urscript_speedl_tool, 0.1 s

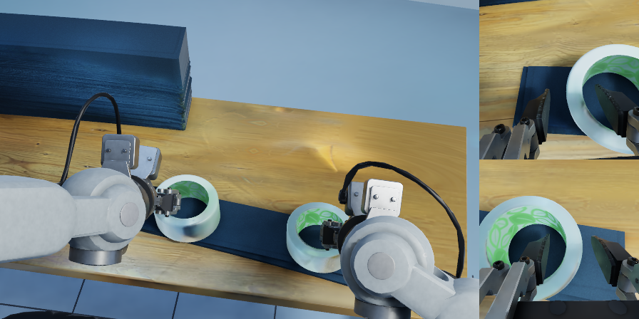R 168 758 505, 7 79 61, 99 0 -11, 46. L -134 758 570, 7 79 61, 99 0 -11, 46. Camera 806, 0 76 65, 100 0 0

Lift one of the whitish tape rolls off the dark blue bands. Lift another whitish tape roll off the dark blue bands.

speedl(in_tool([-0.004, 0.000, 0.004, 0.02, -0.03, 0.01]), a=5) # right
rq_move(251) # right
speedl(in_tool([0.012, 0.016, -0.008, 0.00, 0.02, 0.02]), a=5) # left
rq_move(250) # left
